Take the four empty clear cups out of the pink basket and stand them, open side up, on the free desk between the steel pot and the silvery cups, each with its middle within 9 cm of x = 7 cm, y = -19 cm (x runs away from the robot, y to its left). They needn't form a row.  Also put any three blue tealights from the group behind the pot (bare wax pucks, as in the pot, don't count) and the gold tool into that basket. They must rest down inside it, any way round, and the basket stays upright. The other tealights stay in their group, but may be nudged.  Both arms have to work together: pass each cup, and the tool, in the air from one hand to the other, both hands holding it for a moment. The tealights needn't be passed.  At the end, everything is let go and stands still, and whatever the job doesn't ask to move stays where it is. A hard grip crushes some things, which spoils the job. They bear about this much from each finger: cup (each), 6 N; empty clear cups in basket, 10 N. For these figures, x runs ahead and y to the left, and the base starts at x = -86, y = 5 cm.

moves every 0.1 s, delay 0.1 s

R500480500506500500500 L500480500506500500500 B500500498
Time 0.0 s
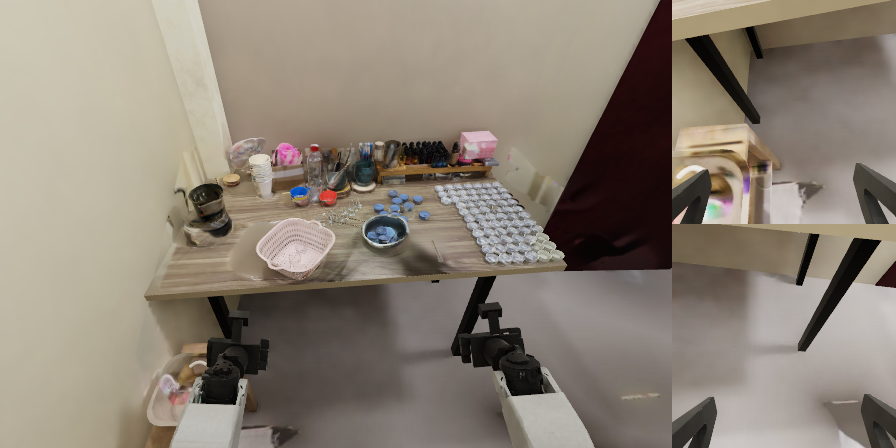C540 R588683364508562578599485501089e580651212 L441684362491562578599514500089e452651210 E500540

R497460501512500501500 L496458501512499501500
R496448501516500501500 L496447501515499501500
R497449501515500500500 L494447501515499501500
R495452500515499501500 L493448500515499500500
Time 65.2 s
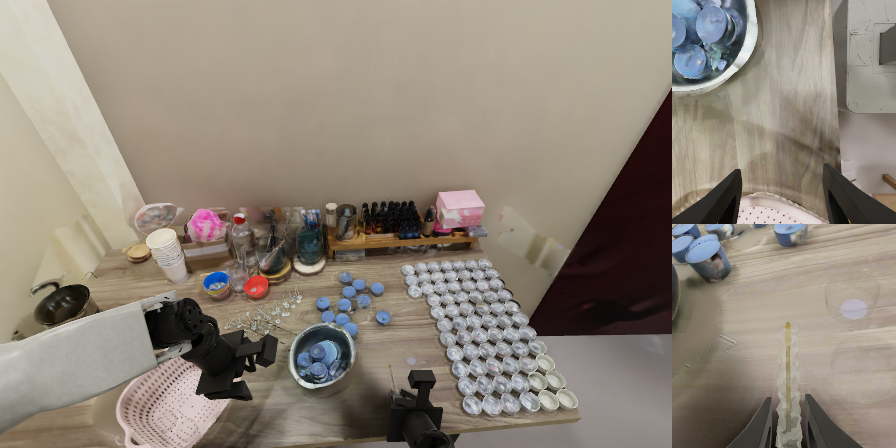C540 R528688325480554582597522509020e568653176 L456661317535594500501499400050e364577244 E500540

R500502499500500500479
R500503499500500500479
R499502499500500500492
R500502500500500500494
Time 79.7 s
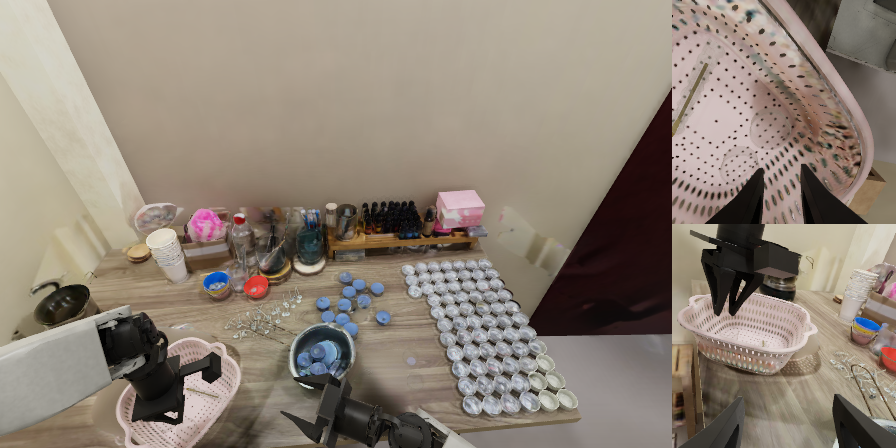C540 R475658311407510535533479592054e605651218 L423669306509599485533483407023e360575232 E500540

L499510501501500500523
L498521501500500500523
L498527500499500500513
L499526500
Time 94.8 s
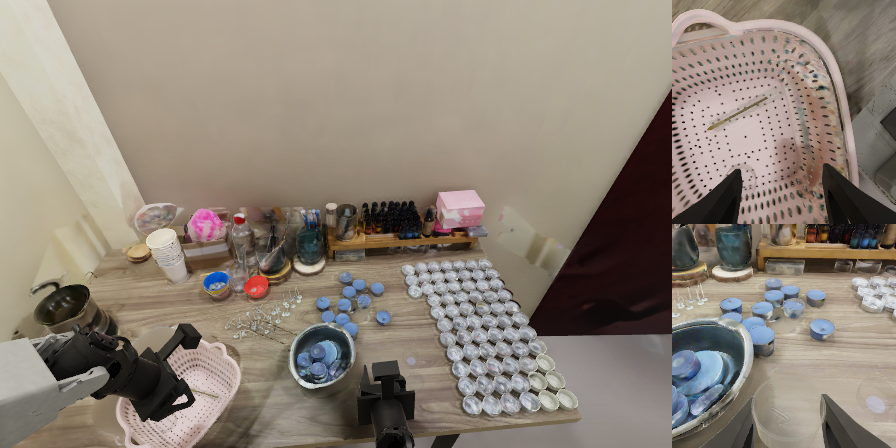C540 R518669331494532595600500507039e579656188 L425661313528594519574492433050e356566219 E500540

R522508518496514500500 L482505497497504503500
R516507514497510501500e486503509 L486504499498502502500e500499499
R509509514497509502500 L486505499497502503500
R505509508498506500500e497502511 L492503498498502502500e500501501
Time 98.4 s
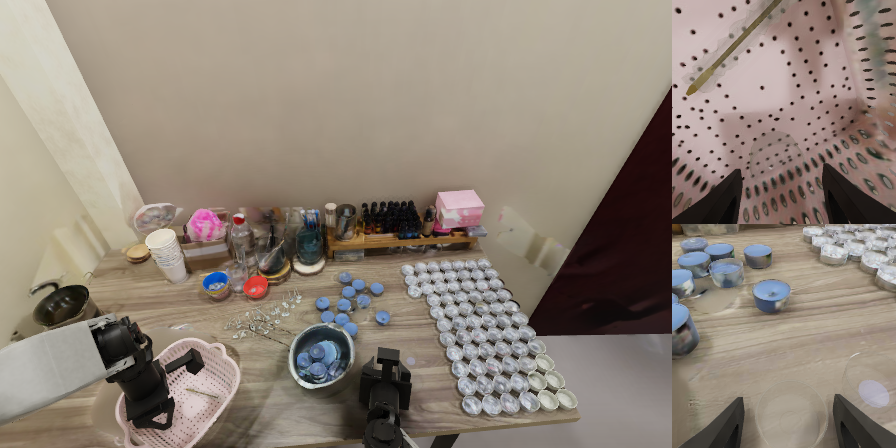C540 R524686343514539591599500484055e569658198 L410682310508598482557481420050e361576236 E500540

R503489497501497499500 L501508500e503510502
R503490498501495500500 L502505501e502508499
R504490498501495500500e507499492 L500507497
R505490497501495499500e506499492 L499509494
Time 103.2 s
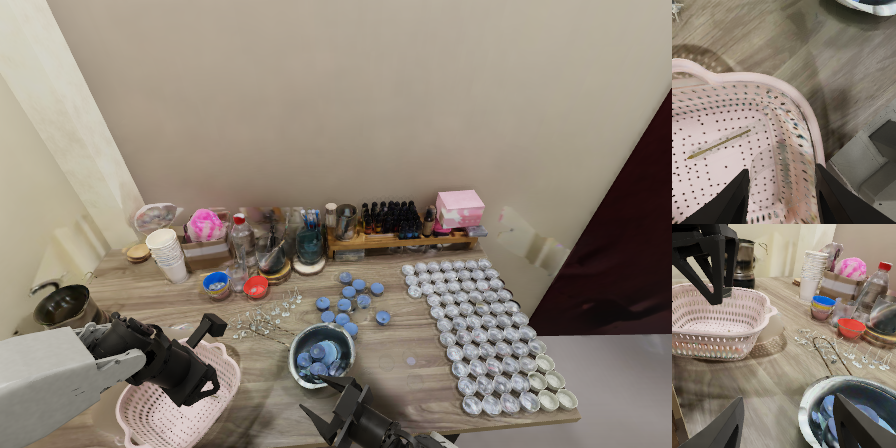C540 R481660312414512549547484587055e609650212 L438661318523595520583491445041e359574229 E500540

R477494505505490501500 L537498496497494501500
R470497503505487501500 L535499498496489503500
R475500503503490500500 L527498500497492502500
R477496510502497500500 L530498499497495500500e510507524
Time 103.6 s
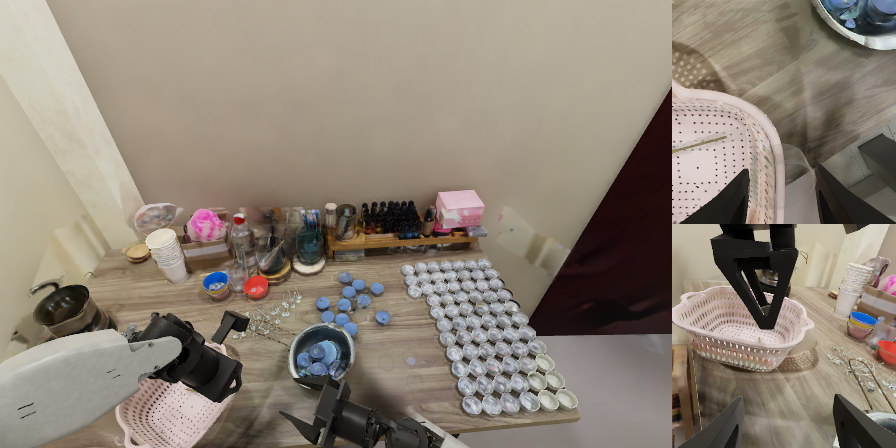C540 R472660313407510536533480592055e605651221 L450661318518597518589491455041e362579237 E500540

R477498509 L526498499497494501500e509502524
R477500508 L521495503499493502500
R478499506 L521491508501495500500
R486498506 L515494504
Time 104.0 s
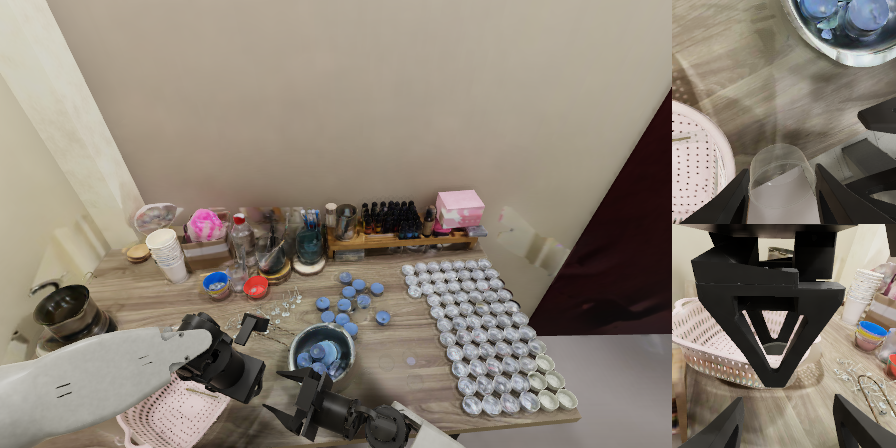C540 R464659315407509535533479592055e599652226 L458660318515598516593492464041e365582244 E500540

R489499506 L507498500
R490500504 Le500489508
R490501503 Le499486508
R489499502 L500495503e499488507
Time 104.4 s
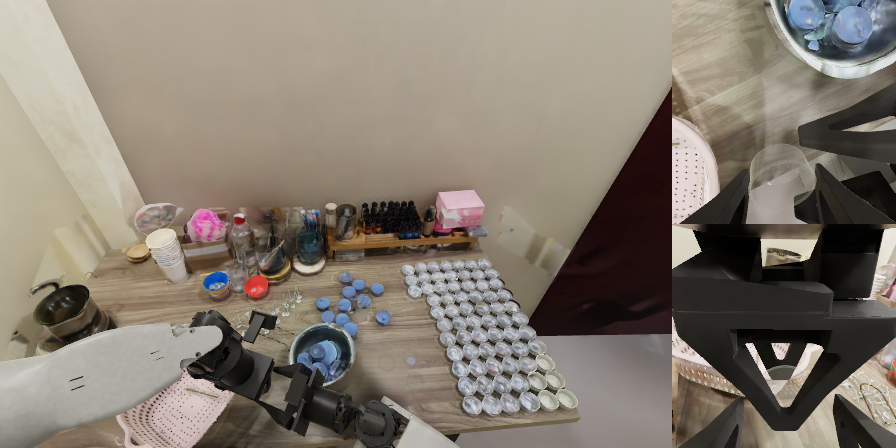C540 R461659317407509535533479592055e595653228 L459663316514598515593492464041e366581247 E500540

R490499504 L501491507
R491498505 L501494505
R492499503 L500502497
R494501500 L500504495
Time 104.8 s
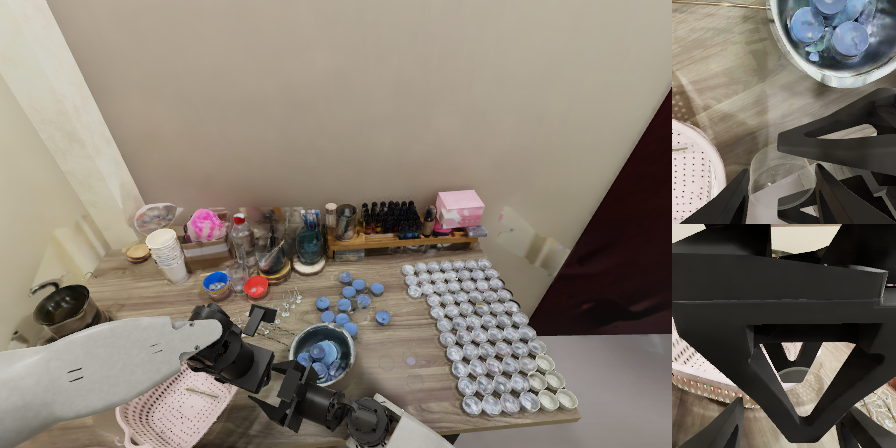C540 R458659319407509536534479592055e593654229 L460660318515597517593492464040e366579248 E500540

R496500499
R498500500 L500498501
R498500500 L500498501
R498499500
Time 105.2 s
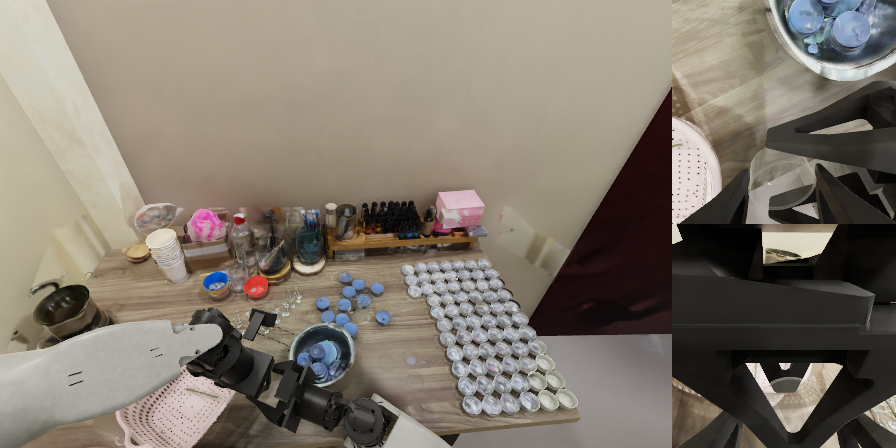C540 R458660318407509536534479592055e592654229 L460660318515597517593492464040e366579248 E500540

R498499500
R498499500
hold
hold
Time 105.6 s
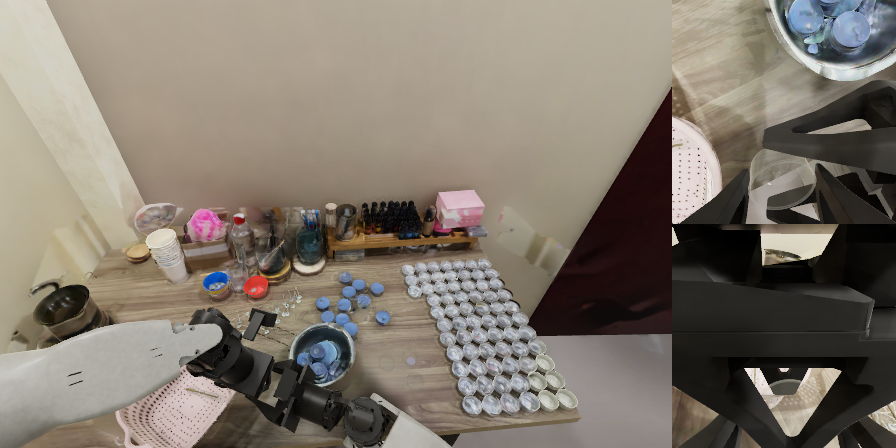C540 R458659319407509536533479592055e592654229 L460660318515597516593492464040e366579248 E500540

hold
hold
R500500500500499500482
R500500499500499500482
R500500500500500500491
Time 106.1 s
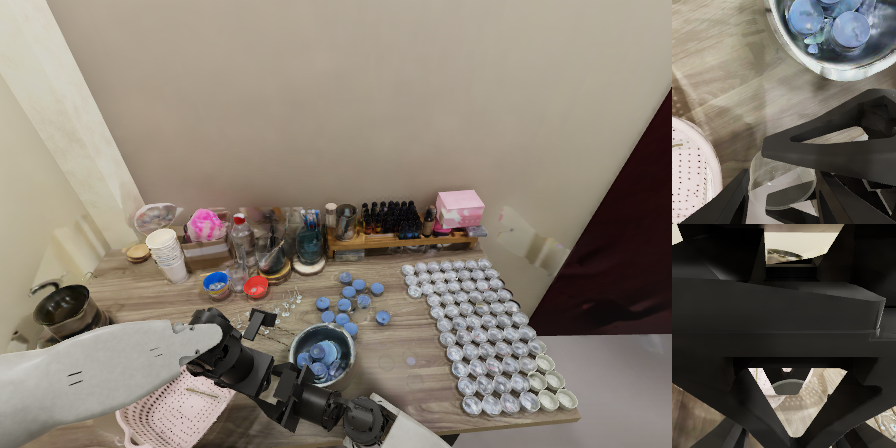C540 R457659319407509535533479592039e591654229 L460660318515598516593492464040e366579248 E500540

hold
hold
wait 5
L500500501500499500516
L500500501500500500516
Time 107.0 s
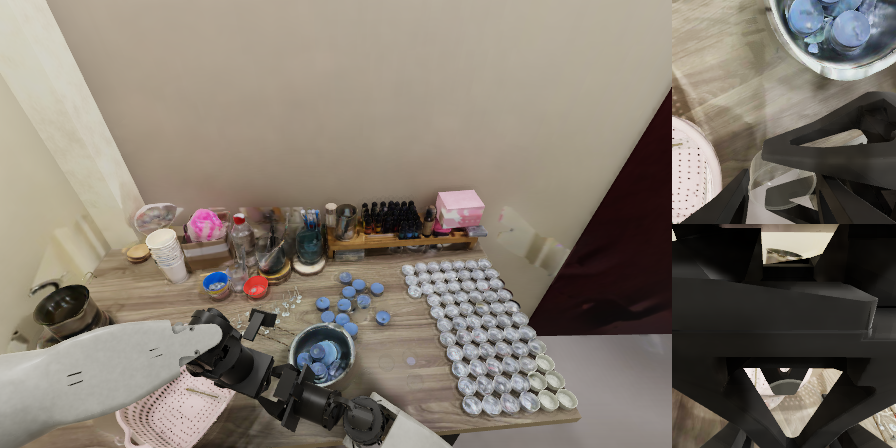C540 R457659318407509535533479592039e591654229 L460660318515597516593491465046e366579248 E500540

L500500500500500500510
R501499502
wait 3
R501503500 L498493499
R501506501 L497486498
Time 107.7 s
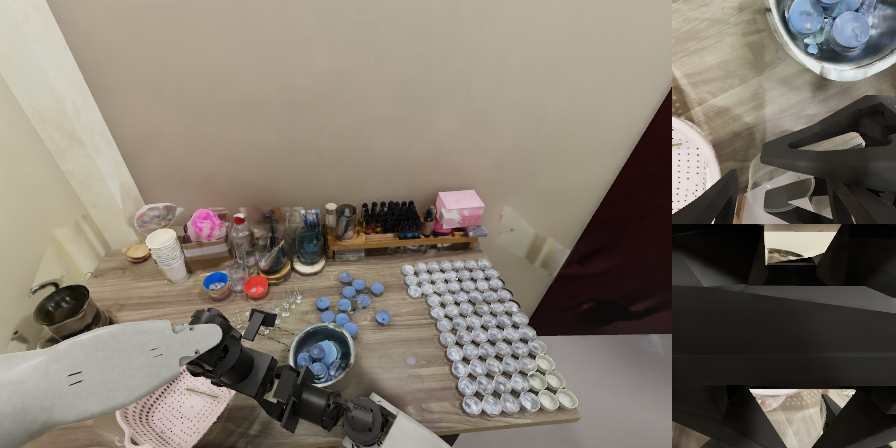C540 R457660318407509535533479592039e592654228 L460660317516597516593491465055e366578248 E500540

R515505499498506500500 L497486513502500500500
R528504496496511500500 L497489531505499500500
R529505491495510500500 L497494533505499500500
R530508489495510499500 L511499527
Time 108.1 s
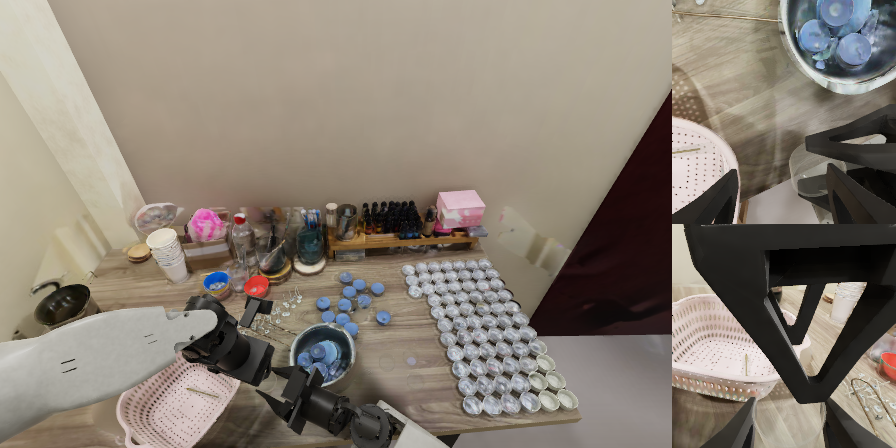C540 R464660317411510544542482589039e595654223 L458655325515597521594493465055e367578251 E500540

R533504492495512499500 L521502526500500501500
R528502494496510499500 L524502521e518501532
R527504492495510499500 L528502519498501502500e521499536
R531504494494512499500 L530502519496500503500
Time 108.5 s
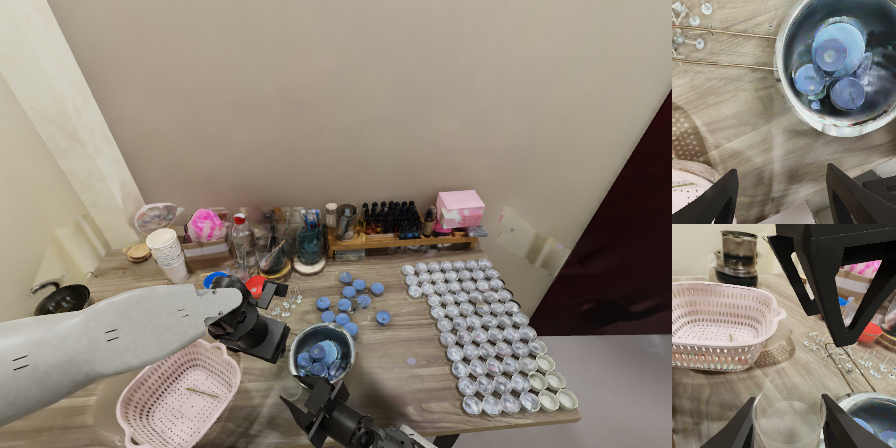C540 R476662316419515557555486582039e601653212 L466657332514597518594493465055e373580261 E500540

R529504494495510499500 L527501520497500502500
R527507493495509499500 L532504516499501501500
R530508497495512499500e503497471 L532506516
R527507498496511500500e501498473 L526506515e523498527
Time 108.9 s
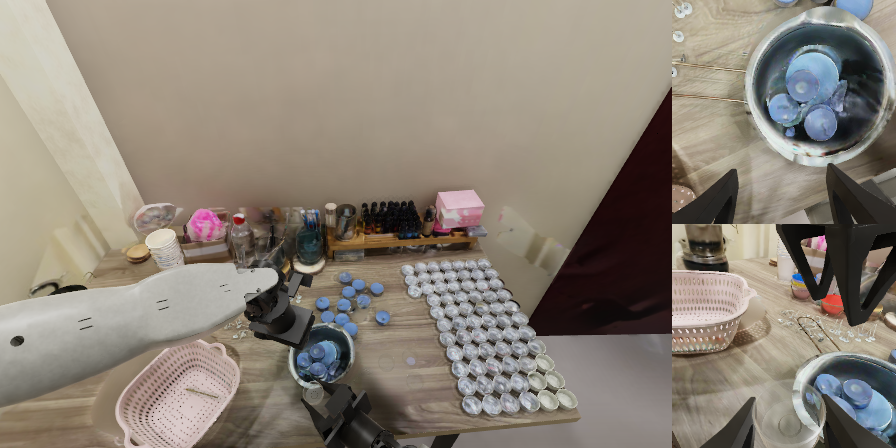C540 R488663316430520569568491572039e604652203 L476658340511598516594495466055e382581273 E500540

R524508496495510500500 L529506514502501500500e523498525
R527511499494511499500 L532503519505500500500
R526508502496510500500 L528501519505499499500
R525510503496510500500 L530506514
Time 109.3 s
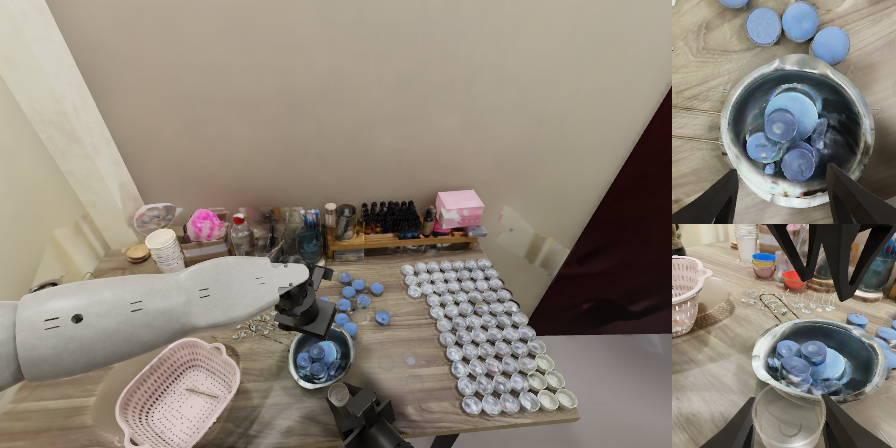C540 R499666317441524577578494562039e604651194 L487660347511597521594497466055e391582282 E500540

R527512505495512500500 L531508515
R524511504495511499500 L525508515500500501500
R522511505495510500500 L530506513500500501500
R525512508495511500500 L533507514
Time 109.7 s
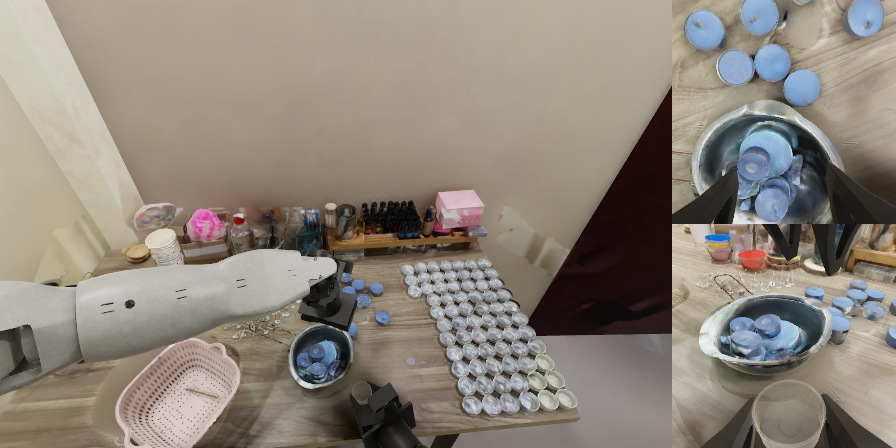C540 R509671319453530583586497550039e602651189 L497662352510597521594498466055e401584289 E500540

R523512508496511500500 L528507515500500501500
R521513508496511500500e484503489 L530507514
R522516509495512500500 L531508515500500502500
R519516507495510500500 L525508514
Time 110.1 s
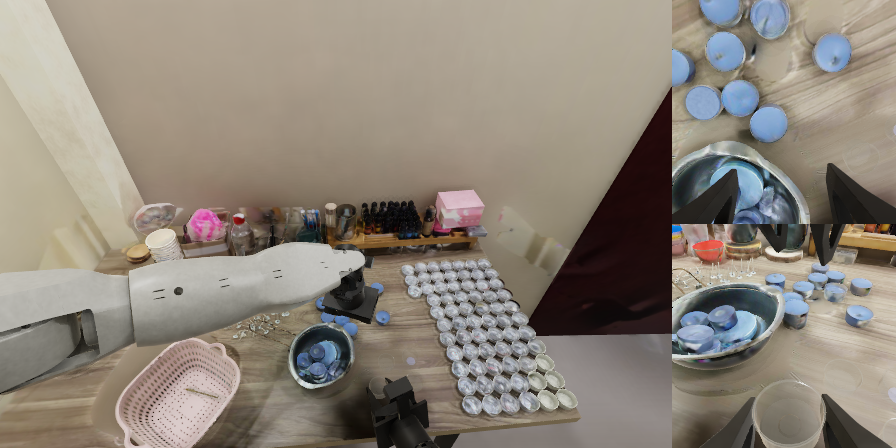C540 R519674324468534588594498535039e598652186 L508665359508597522594500467055e412587295 E500540

R510521510497506500500 L529511511
R505526515498503500500 L528514510
R503527516498503500500 L523515511
R502513513 L516510505
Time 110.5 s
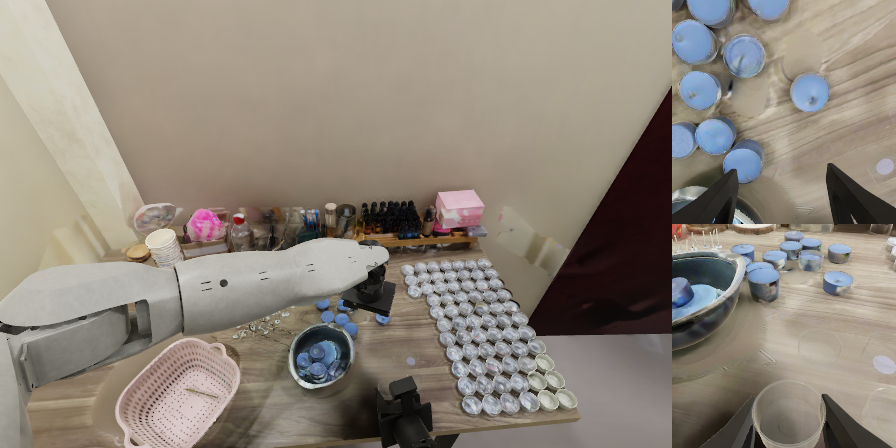C540 R523685327474539588596499529039e594653186 L518669364507597522594500467055e422589299 E500540

R501505507 L513509504498500501500
R500501502 L511510504497500501500
R500502501 L509511506
R500502501 L511509502498500501500
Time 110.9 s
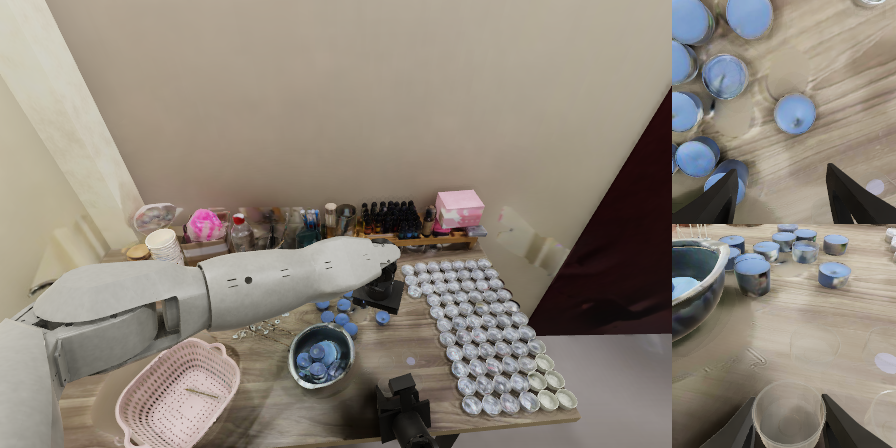C540 R523686329474538589596499528039e593654188 L521671367506598520595501467055e429591301 E500540

R499502501 L509509500
R499502501 L508508501498501500500
R499501501 L506507501
R499501501 L504507502498500501500
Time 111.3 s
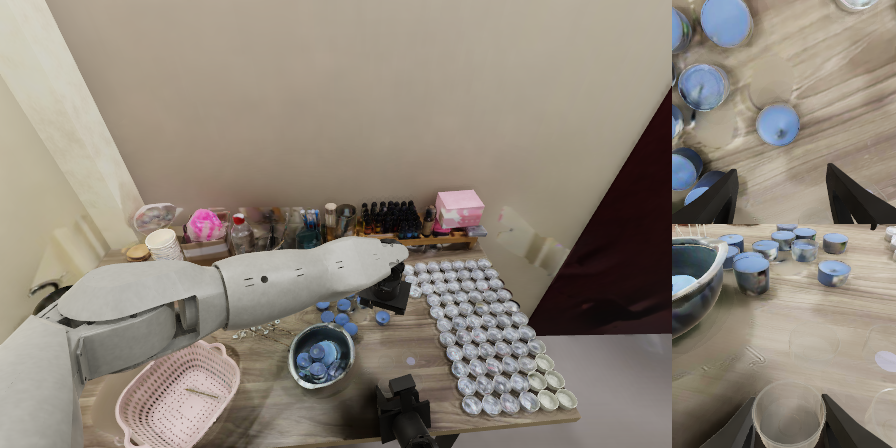C540 R523687329474538589596499528039e592654188 L525673368506598518594500466055e433592302 E500540

R499502501 L505507502
R499502501 L505506500
L503504498
L501503498
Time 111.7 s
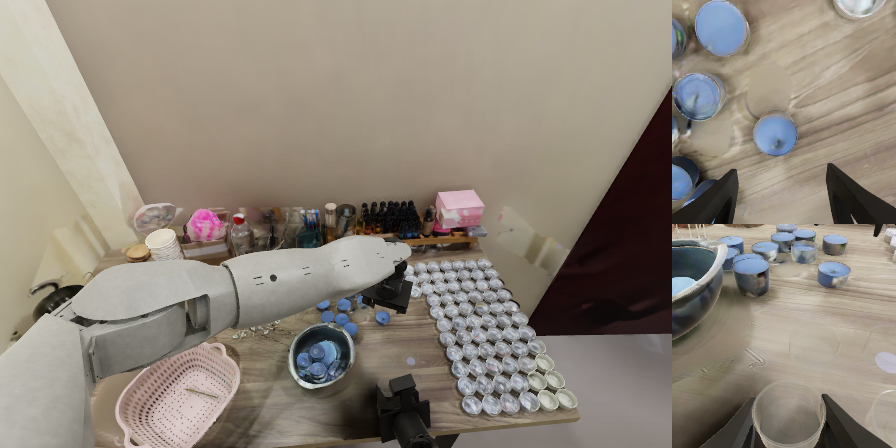C540 R523687329474538589596499528039e592654188 L526674369506598517594500466055e436592303 E500540

L500503498
L499503499
L499503499
hold
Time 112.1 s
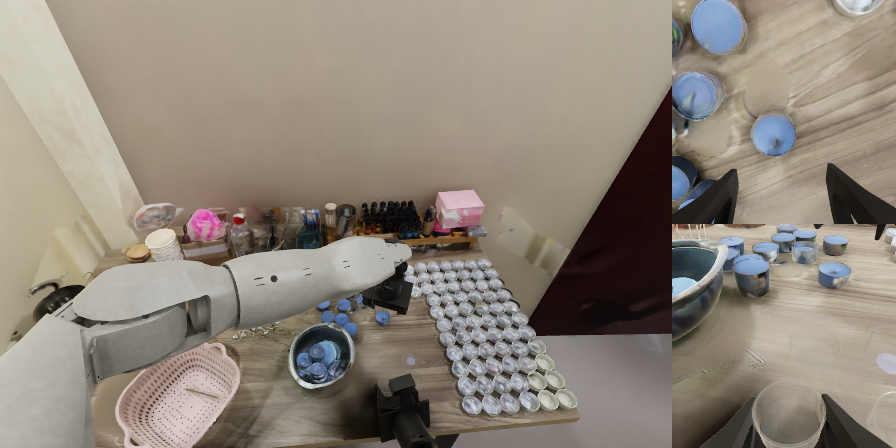C540 R523687329474537589596500528039e592654188 L526675368505598517594500466055e436592303 E500540

hold
hold
hold
R500501500500500500516 L499506503
R500501499500500500516 L499512505
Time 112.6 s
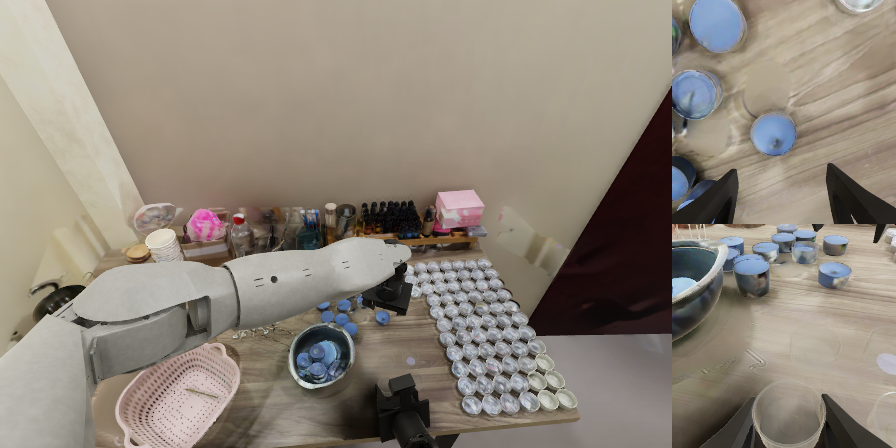C540 R523687329474537589596500528045e592654188 L526676369506598517594500466055e436593302 E500540

R501497499500500500510 L498516506
R500494498 L499517504
R500490498 L501517503e507516494
R501489497 L501515501e507516494
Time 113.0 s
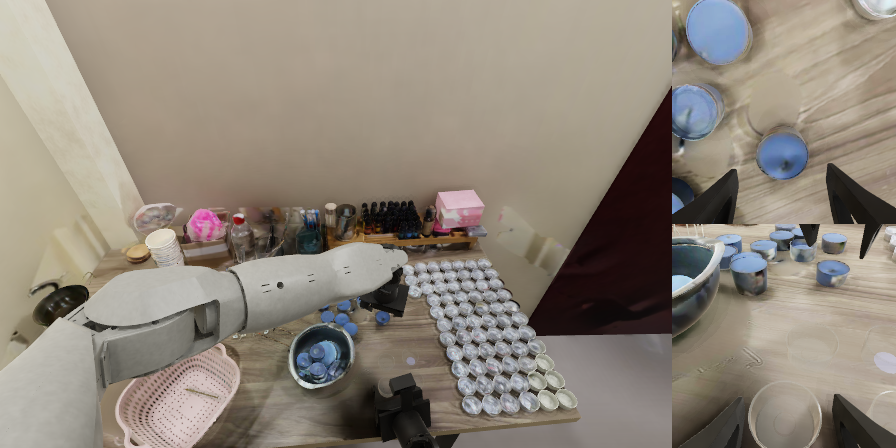C540 R523687329474539589596499528054e592654188 L525682372505598517594501466055e438596302 E500540

R501489498 L502513497
R501490497 L501510497
R502491497 L501505501
R502490498 L501504501
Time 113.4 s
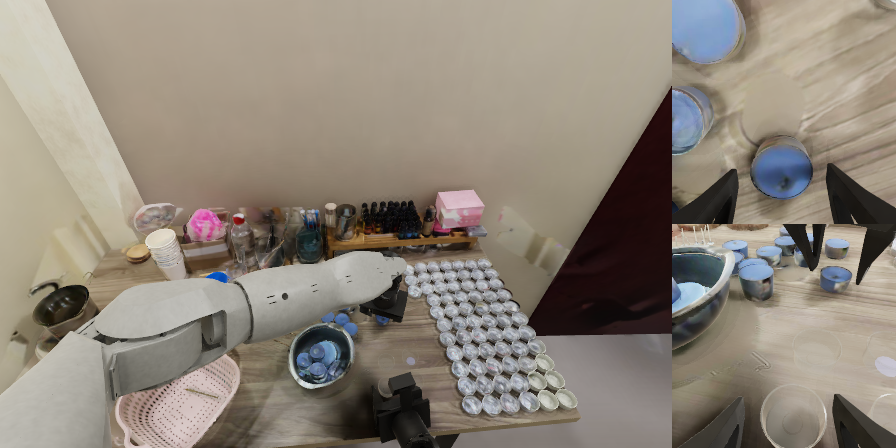C540 R522684328473538588596500529054e592653187 L525686371506599516594500466055e440599300 E500540

R503490498 L501505501
R503490498 L501506499
R503489498 L501507499
R503493499 L501504499
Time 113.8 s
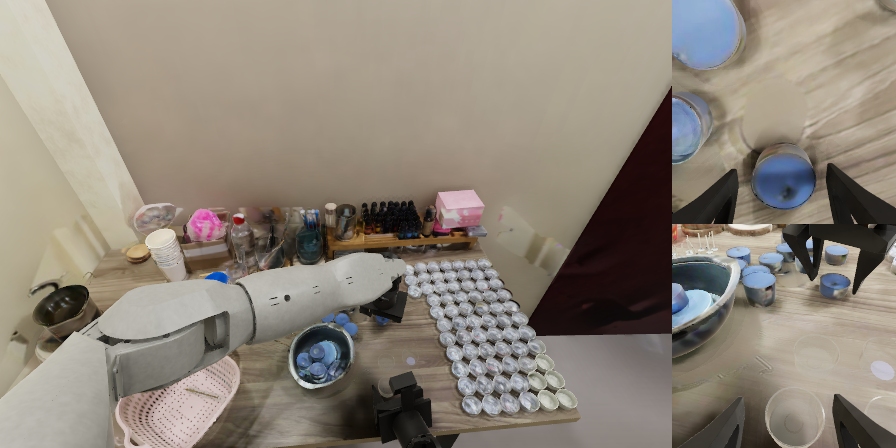C540 R522681327473539588596500529054e593653187 L525688371506599516594500466055e440600300 E500540

R503495500
R503497501
R503497500
R503497500
R502498500
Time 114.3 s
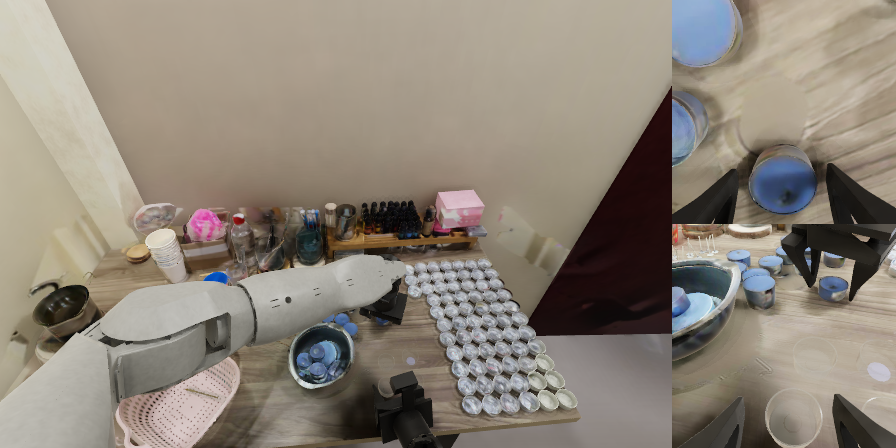C540 R523680327474538589596500529054e593653186 L525688371505599516594500466055e441600300 E500540

hold
hold
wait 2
L500500500500500500480
L500500500500500500480
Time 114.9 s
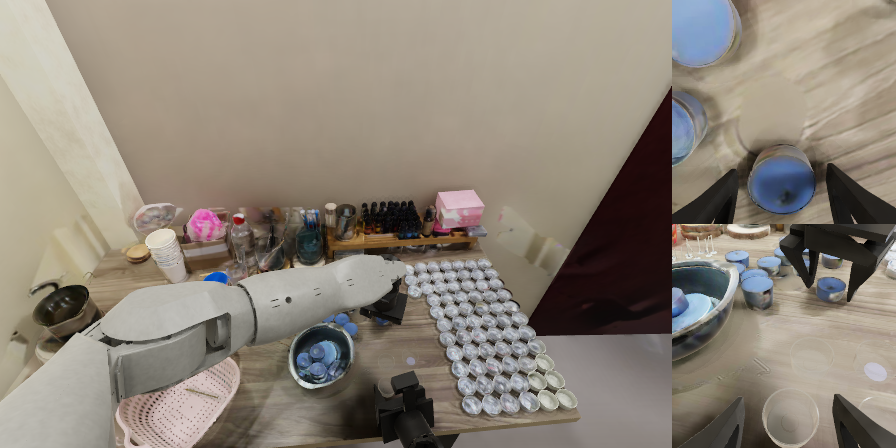C540 R523680327474538589596500528054e594653186 L525688371505599516594500466046e441600300 E500540

L500500500500500500489
hold
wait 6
R504486499 L500497501
R509471498 L500494501502500500500
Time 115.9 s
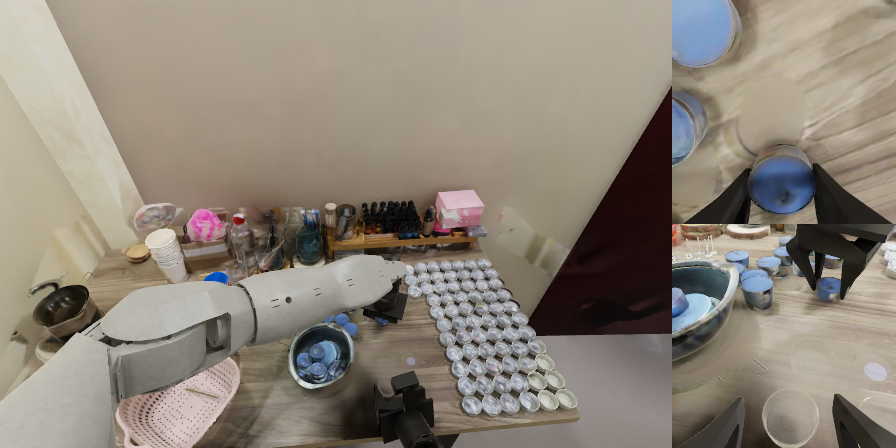C540 R523679327474538589596500528054e595653186 L525688371505599516594500466038e440600300 E500540

R511466497 L500494501
R520477494 L500491501502500499500
R527488489 L497489504503499499500
R532494487 L496488505504499499500
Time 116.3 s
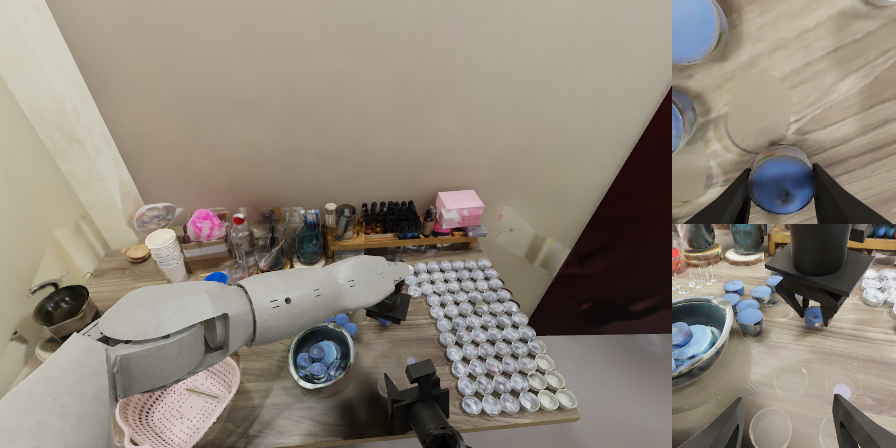C540 R531666326474536590596501527054e600650183 L527686370507598518594500466038e439600300 E500540

R532496486 L496486505
R531495486 L498484504
R531493487 L499482504
R517498492 L496473503502502499500
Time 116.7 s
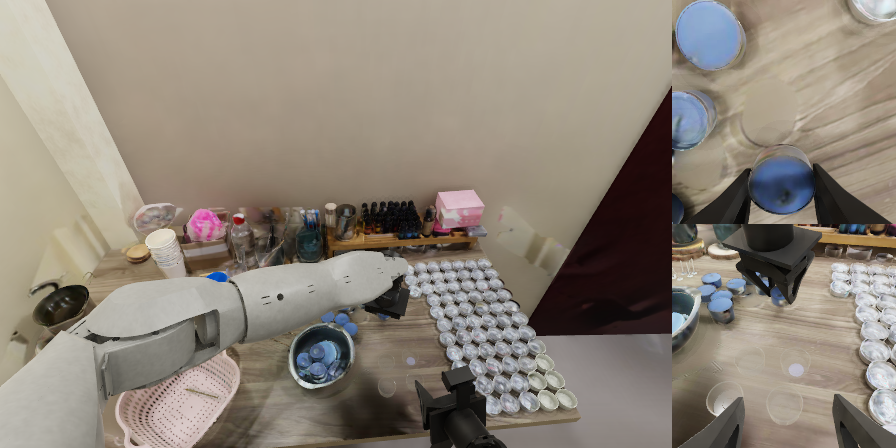C540 R545664321475538589596500527054e609646178 L526681372507597521594500466038e436597300 E500540

R503502495 L493465500504504498500
R496501498 L490461500505504498500
R496500500 L480466497505504499500
R497500501 L473472492505505499500
